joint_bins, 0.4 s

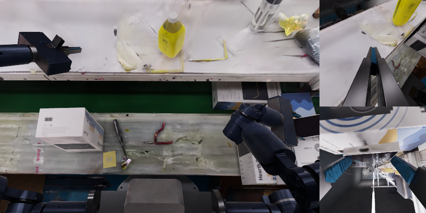R joints 60 102 98 104 130 -70 134, 300 -518 455, 0 -81 -59, 100 -3 3, 80. L joints -75 57 77 -88 -1 -47 -130, 544 282 582, 53 -53 -66, -70 -72 1, 0. Camera 74 -10 1261, 36 0 -93, 0 -100 0

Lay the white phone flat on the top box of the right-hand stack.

126 129 127 129 128 131 130 107 128 128 128 128 128 128 128 0
